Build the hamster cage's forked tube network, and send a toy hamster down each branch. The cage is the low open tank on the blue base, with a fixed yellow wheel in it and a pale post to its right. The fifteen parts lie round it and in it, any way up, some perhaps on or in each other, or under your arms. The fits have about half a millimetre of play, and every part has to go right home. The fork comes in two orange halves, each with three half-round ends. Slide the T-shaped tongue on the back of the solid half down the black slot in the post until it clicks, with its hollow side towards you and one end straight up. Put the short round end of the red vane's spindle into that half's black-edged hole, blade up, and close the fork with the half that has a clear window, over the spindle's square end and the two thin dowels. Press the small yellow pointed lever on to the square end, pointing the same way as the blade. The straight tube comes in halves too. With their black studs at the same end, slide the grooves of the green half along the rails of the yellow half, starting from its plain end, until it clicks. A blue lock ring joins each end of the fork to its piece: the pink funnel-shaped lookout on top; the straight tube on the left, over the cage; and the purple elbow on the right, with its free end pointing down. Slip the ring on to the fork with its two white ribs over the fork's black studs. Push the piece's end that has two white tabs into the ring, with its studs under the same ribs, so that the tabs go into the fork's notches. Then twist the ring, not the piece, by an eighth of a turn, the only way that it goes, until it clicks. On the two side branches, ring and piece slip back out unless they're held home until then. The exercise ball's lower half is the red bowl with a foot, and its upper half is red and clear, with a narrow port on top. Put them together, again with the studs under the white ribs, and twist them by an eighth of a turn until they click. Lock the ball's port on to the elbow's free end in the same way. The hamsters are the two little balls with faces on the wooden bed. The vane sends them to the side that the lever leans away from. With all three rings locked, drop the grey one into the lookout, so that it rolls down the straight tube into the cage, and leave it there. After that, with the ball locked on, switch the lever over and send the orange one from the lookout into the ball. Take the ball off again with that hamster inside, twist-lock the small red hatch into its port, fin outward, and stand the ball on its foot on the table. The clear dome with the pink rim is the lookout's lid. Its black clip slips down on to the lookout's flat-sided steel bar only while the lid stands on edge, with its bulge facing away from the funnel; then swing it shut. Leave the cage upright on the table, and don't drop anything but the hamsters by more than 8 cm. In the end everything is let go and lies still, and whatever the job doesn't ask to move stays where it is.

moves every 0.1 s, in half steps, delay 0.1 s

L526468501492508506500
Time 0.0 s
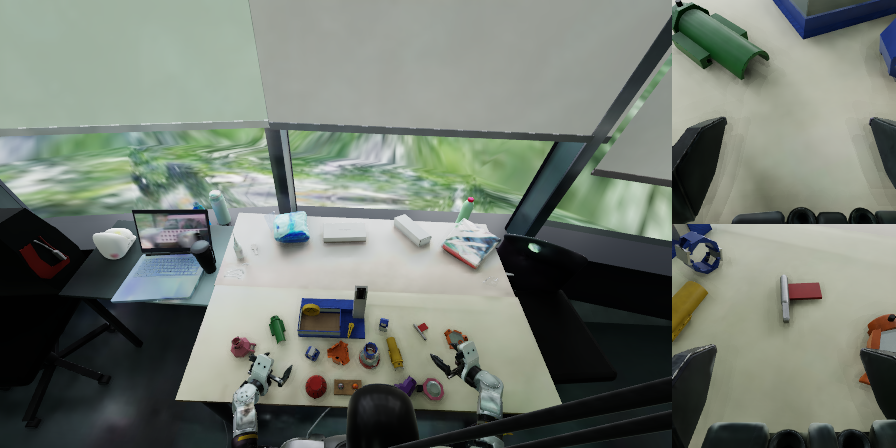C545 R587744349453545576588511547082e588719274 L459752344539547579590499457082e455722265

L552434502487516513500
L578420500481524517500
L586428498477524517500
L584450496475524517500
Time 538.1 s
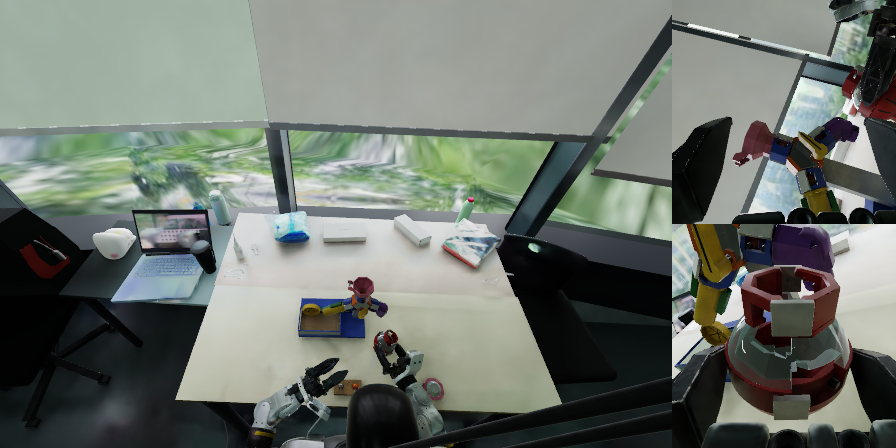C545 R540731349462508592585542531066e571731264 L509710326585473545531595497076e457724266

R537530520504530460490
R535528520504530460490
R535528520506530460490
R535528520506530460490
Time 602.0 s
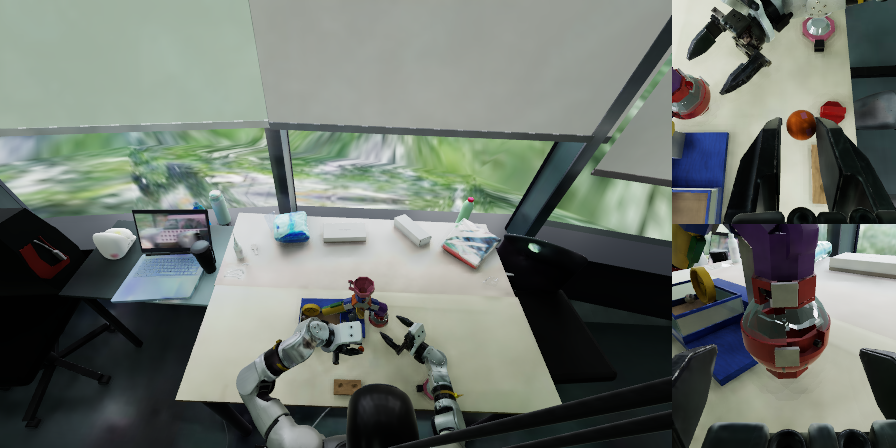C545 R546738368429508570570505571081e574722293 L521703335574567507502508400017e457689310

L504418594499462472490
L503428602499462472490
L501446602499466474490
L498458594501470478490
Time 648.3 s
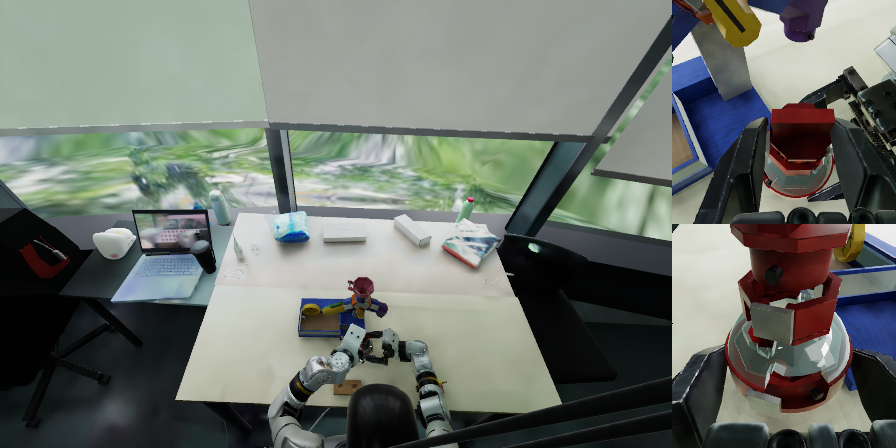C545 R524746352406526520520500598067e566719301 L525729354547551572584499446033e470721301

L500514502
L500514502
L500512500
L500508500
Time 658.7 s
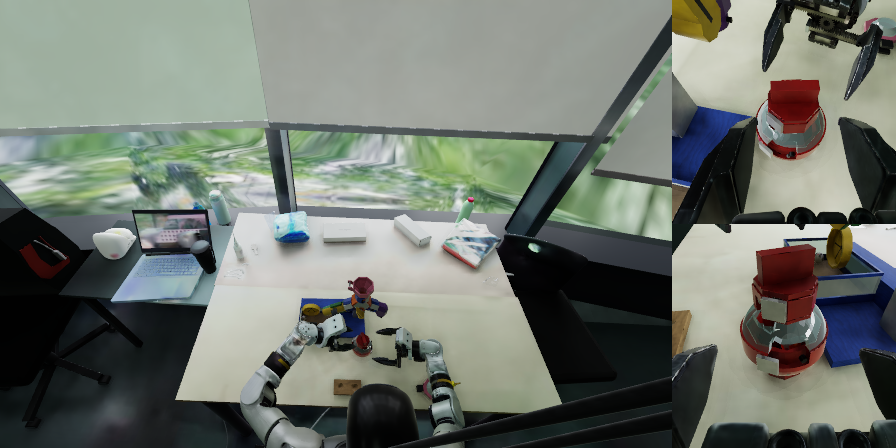C545 R533741351405525519519498598081e573718299 L518729351584552515519498402046e456704305

R508512498 L500484508
R508512498 L502484508
R506508498 L502484508
R506508498 L502486506
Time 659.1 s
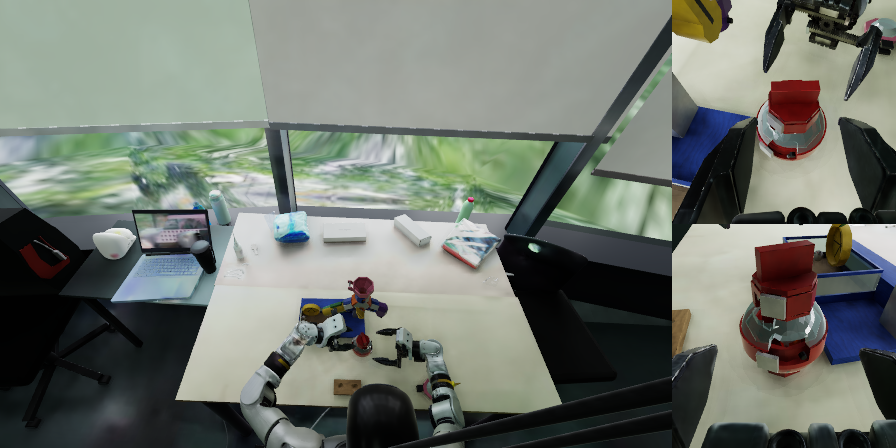C545 R534742351405526519519499598081e573718299 L518729351584551515519498402046e456704305

R504508498 L502486506
R506508498 L500486506
R506510498 L500486506
R506510498 L502486506
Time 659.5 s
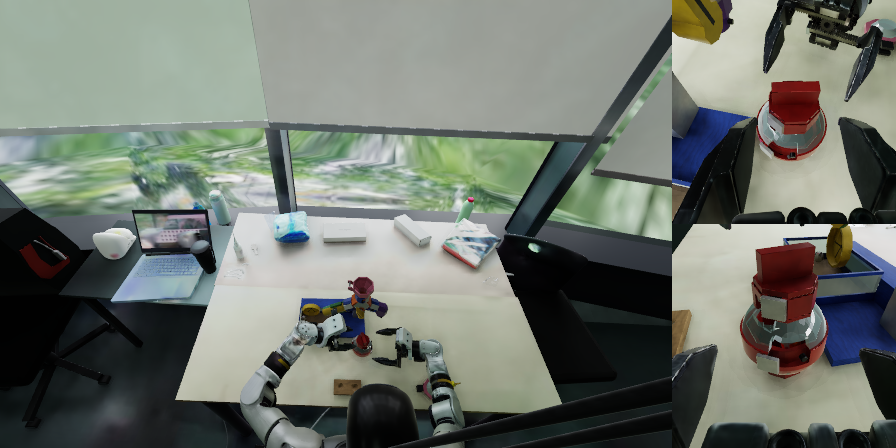C545 R534741351405525519519498598081e573718299 L518729351584551516519498402046e456704305

R506510498 L502488506
R506508498 L500488506
R506508498 L500486506
R506508498 L502488506
R506510498 L500488506
R506510498 L500488506
R502480496500500496492 L497502480502502498500
R498450494502498492492 L494516456502502500500
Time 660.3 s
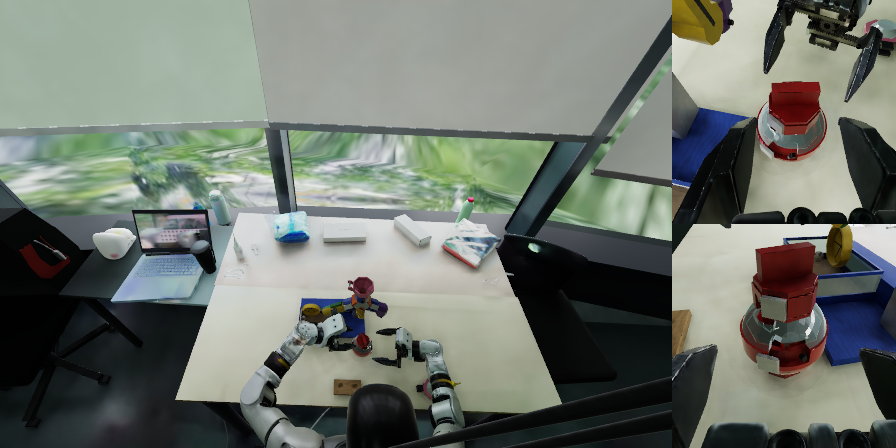C545 R534741351405526519519498598080e574718298 L517729351584551516519498402046e456704304

R492428492502494492495 L495520436504506500500
R492452494500496494500 L504504458506506498500
R492454494500498494500 L510504459506506498500
R492442496504498492500 L512514451506506498500
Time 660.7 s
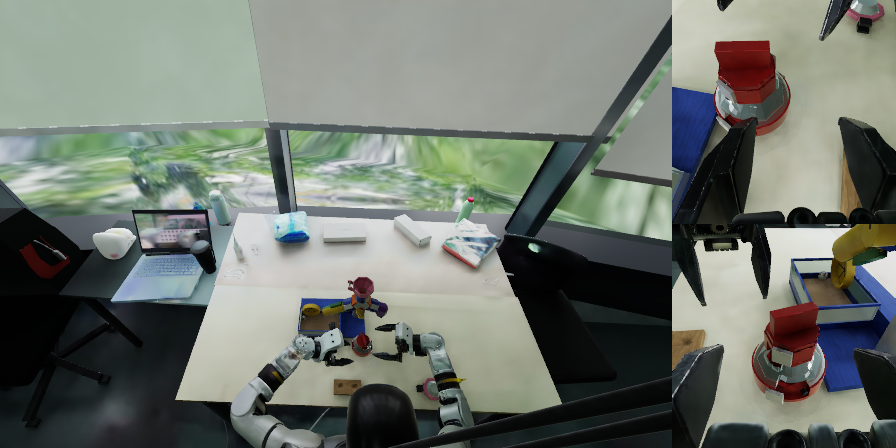C545 R532731350406529516515495599074e578716297 L516734341584553513517497402046e451705298

R490426496506494490500 L511526435504506500500
R492452498502496494500 L510512459506506498500
R494456496502498492500 L520512461506508500500
R492446494504496490500e517462515 L526522455504508502500
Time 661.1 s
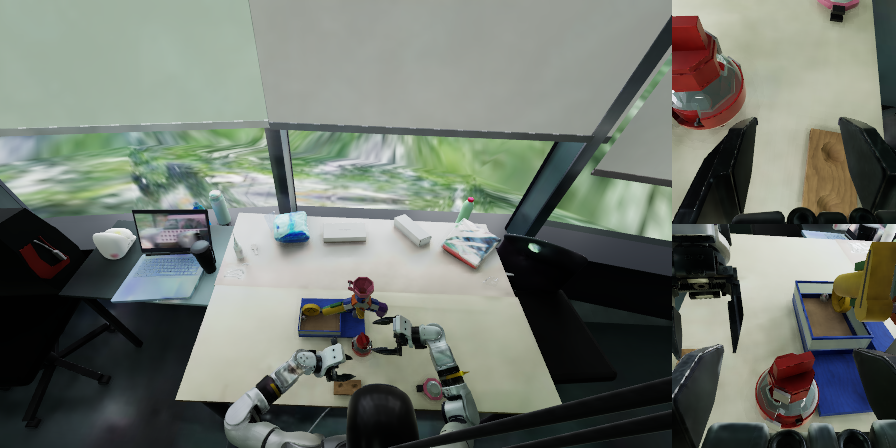C545 R530720349406533513510491599074e580712299 L517738332584553511515497401046e449707293

R488428495507494488500e515450521 L533532438502510502500
R492456498502496492500 L524522459502506502500
R488460497502496490500 L534520466502506502500
R486450497507492486500 L550524464502508504500
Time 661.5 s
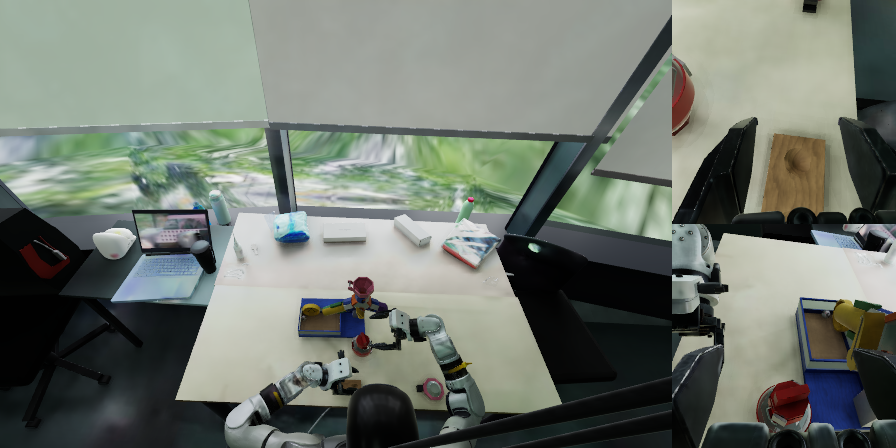C545 R527709348408538509504486599074e582705303 L522743324584553508511498401046e450710291

R482438495509490484500 L558528457502510504500
R480464495511488481500 L565524469502510506500
R478488495511488477500 L571522481502510506500
R482502499511490479500 L561518487500508506500
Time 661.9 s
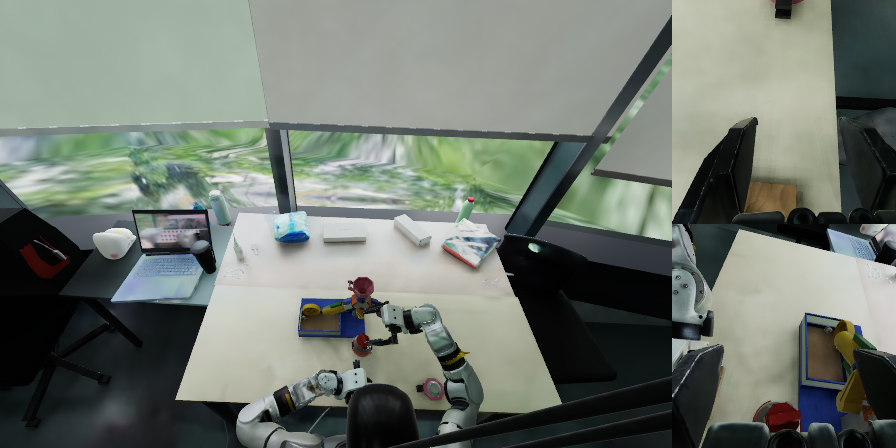C545 R522700345411546503492479597074e580698307 L533746318584554503505499400046e456715295

R492504504505498488500 L558518499500506508500
R502504508502504496500e506486500 L564512507500506506500
R506502510e510488496 L569508511500506504500e570520531
R504500508 L540510508e547514516
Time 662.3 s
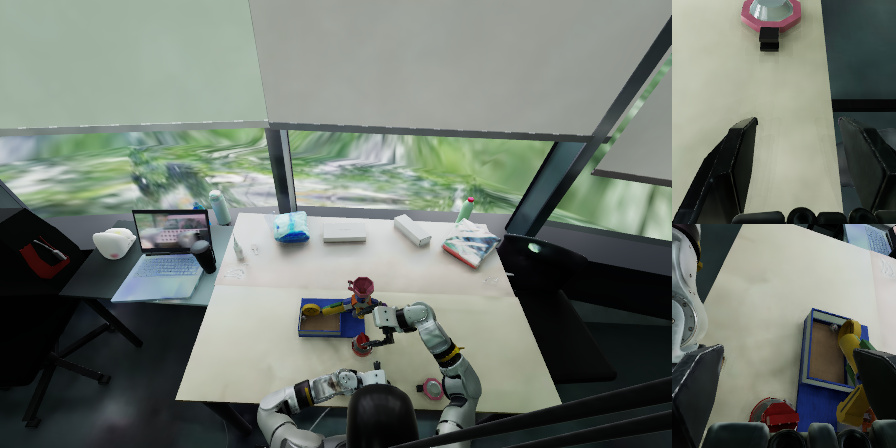C545 R519700344415553501486476596074e578695309 L546747318583556499499499400046e466719301

R504498508 L533506512500502504500
R507496512 L531496519
R509496512 L537494516502504502500
R509496512502506502500 L529498511
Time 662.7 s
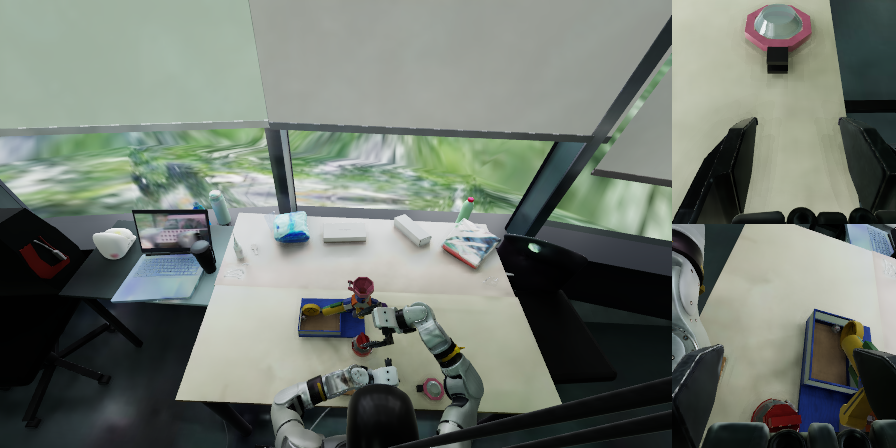C545 R519701344415553500485476596074e579694309 L552748320582557498498499400046e474720304

R509496512500506502500 L522500509
R509496512500506500500 L518498507
R509496512500506500500 L518496507
R509498512500506500500 L518496505
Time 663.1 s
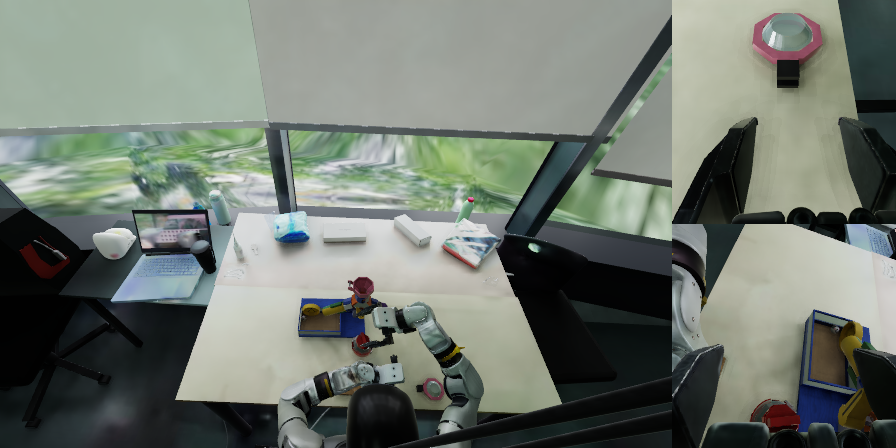C545 R519700344415553500485476596074e579694309 L556748322581558498498499400046e478719306

R509498512500506502500e510490496 L518496505502504500500
R509498512500506502500e510488496 L518496505
R506496510500506502500 L514494503
R506498510500506502500 L510494500
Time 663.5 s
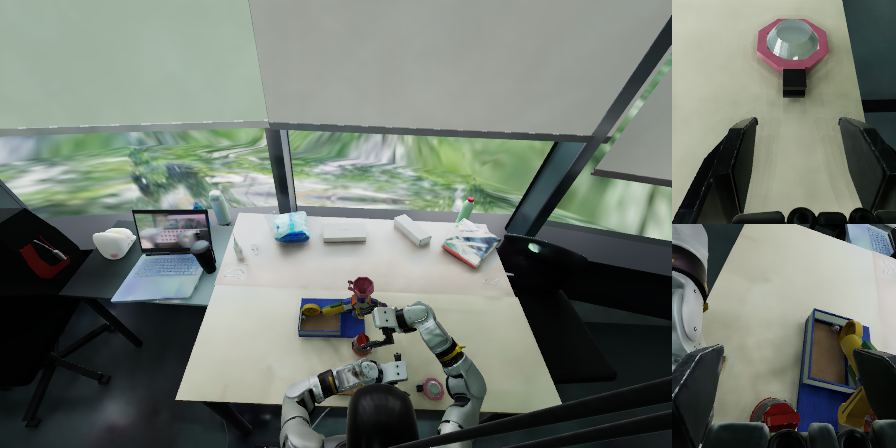C545 R519701344415553500485476596074e580692309 L558748323580559497497498400046e480719307

R509496512500508502500 L506494498
R509496512500506502500 L506494498
R509496512500506502500 L506494498
R509496512500506502500 L506494498
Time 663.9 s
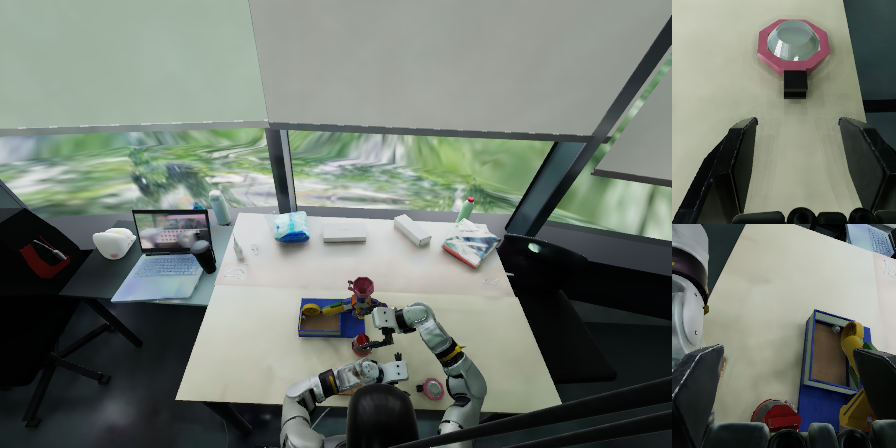C545 R519701344415553500485476596074e580692308 L558748323580559497497498400046e481719308

R509496512500506502500 L506492498
R509496512500506502500 L506492498
R509496512500506502500 L506494498
R509496512500506500500 L506494500
R509496512500506500500 L506494500
R506496510 L504494498
R506498508 L504494498
R506498508 L504494498
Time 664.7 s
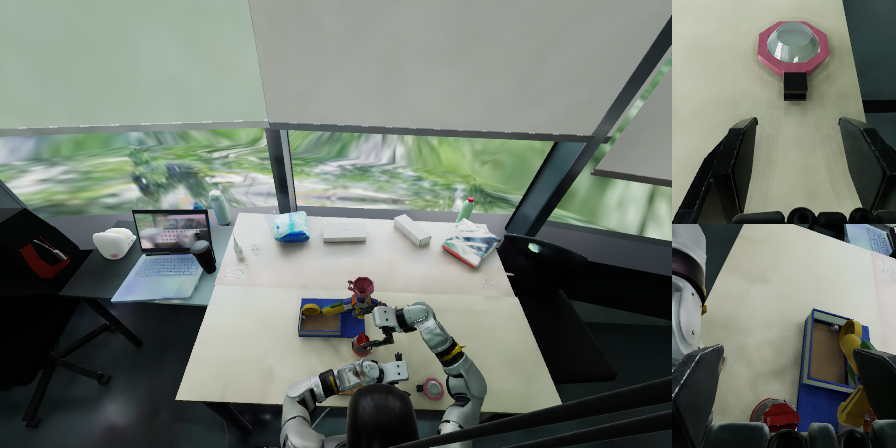C545 R519700344415553500486476596074e580692309 L559748323581559497497499400046e481719308

R506498508 L504494498
R506498508 L504494498
R506498508 L504494498
R506498508 L504496500
R504498508
R504498506
R502498504
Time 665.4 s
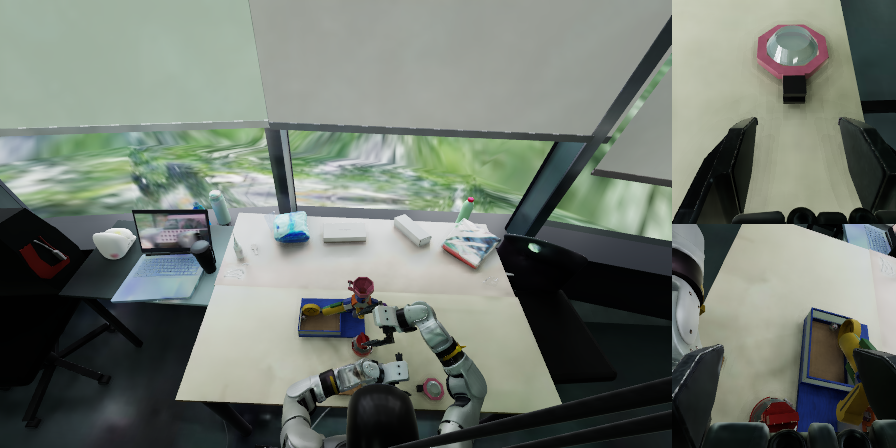C545 R520700345415553501487476596074e580692309 L559748323581559497496499400046e481718308

R502498504
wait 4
L512506499500498500486
L524512501500496500486
L530516503500496500492
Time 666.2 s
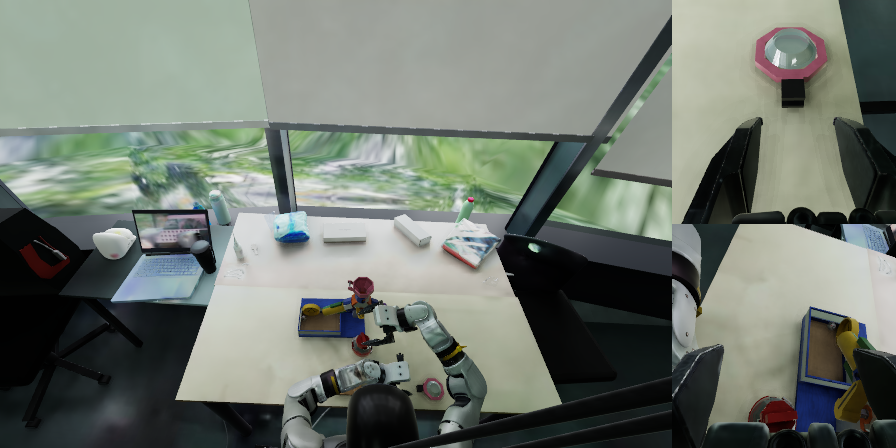C545 R520700345415553502487476596074e580692308 L561748323581558496496499400036e482719308

L524520507
L516514505
L512514503
L512512503
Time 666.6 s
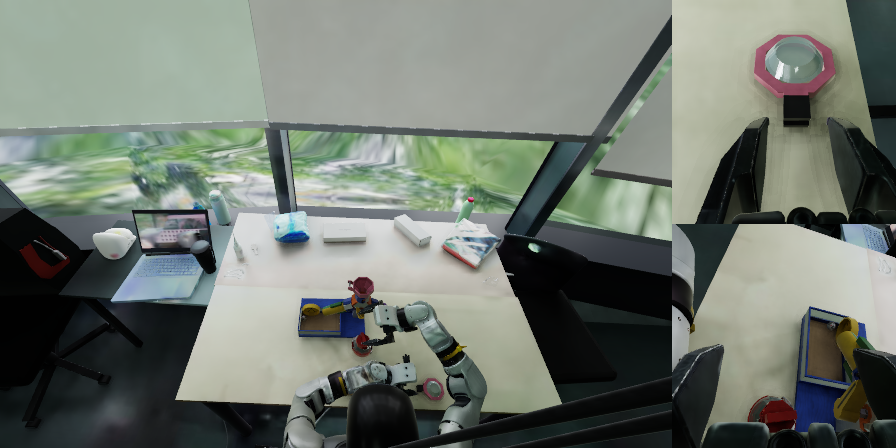C545 R520700345415553502487476596074e580692308 L565751323581558497497499400032e487719307

L514512501
L514510501
L514510501
L512512501
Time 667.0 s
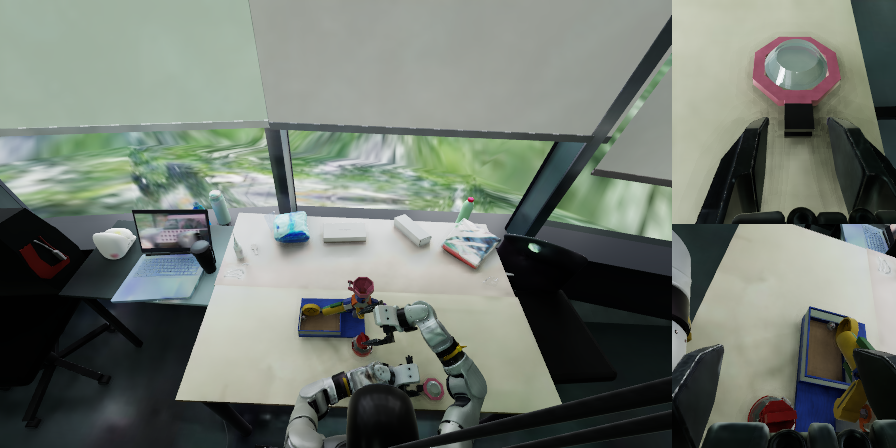C545 R520700345415553502487476596074e580692308 L567752323581558497498499400032e489720307

L508510502
L504506500
hold
hold
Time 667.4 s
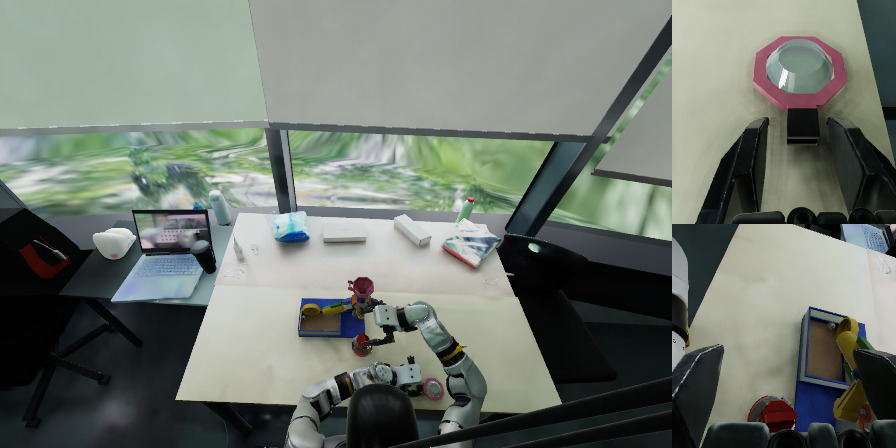C545 R520700345415553502487476596074e580692308 L569754324581559498498499400032e491720307

hold
L502500500500498500468
L502500500500498500468
L500500498500498500483
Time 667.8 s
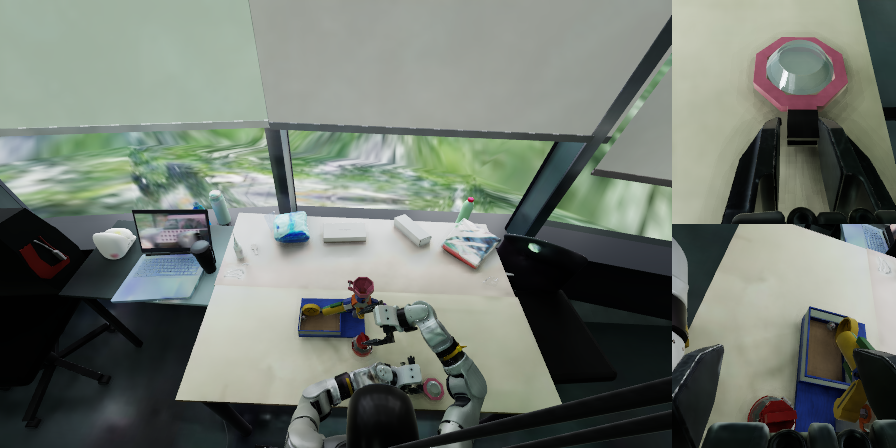C545 R520700345415553502487476596074e580692308 L569754324581559498498500400017e491720307

L500500498498500500484
L500500498498500500484
L500500498498500500484
hold
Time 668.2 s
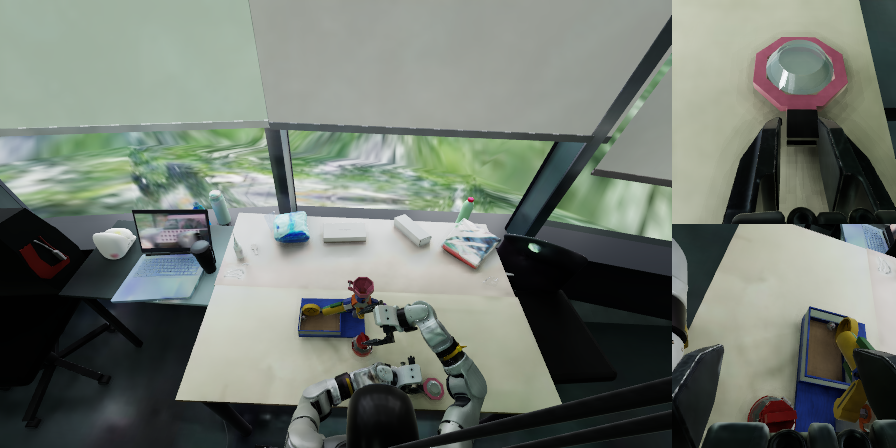C545 R520700345415553502487476596074e580692308 L569754324581559499499500400017e490720307

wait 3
L478466499496498494490
L458430498494498490490
L444428493487496477490
L441448487480494465490
L440468493480490457490
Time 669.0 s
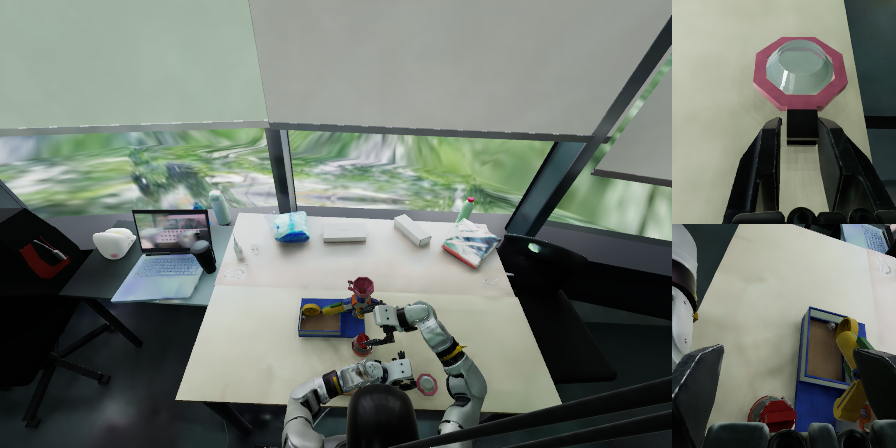C545 R520700345415553502487476596074e580692308 L561746324585553499502494400017e482720306

L442468499484488455490
L442468503486486455490
L438468505488484455490
L436464511490480454490
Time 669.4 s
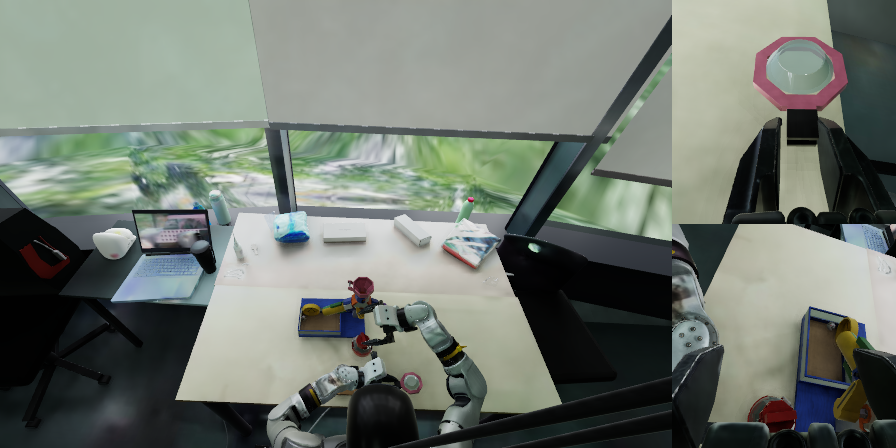C545 R520700345415553502487476596074e580692308 L549744323595532502508480402017e470725295

L437458515492478456490
L435454521492474458490
L433450523494472460490
L431444527496470462490
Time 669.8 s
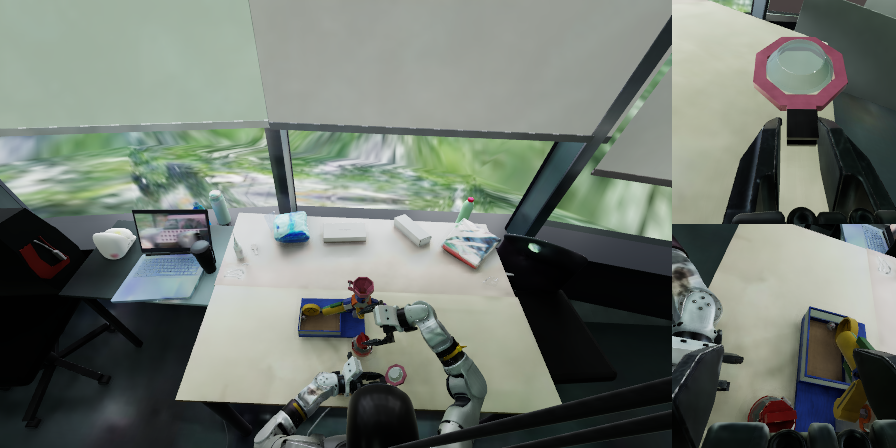C545 R520700345415553502487476596074e580692308 L538739326599508515516471406017e463726285

L429440527500468464490
L427436529502464468490
L425436530505462472490
L425436532505460478490
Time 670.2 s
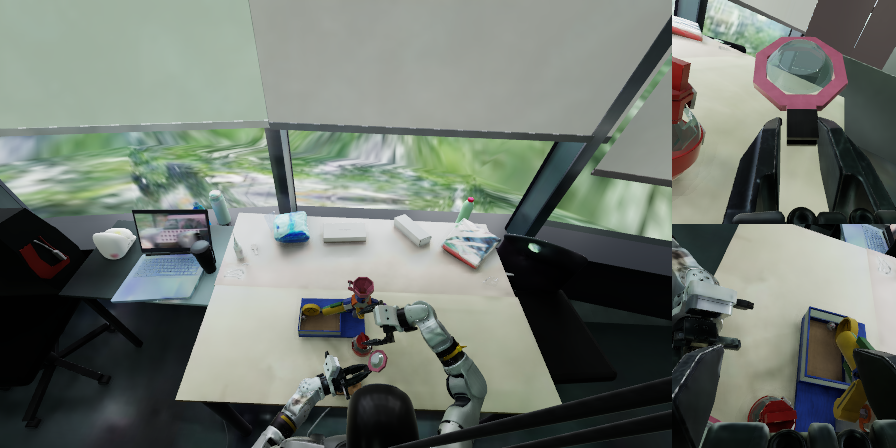C545 R520700345415553502487476596074e580692308 L526730331593489535529465411017e460726276

L425434532507460480490e492496458
L433438529507464486490e492496466
L439444527508468492490
L451452522506472496490
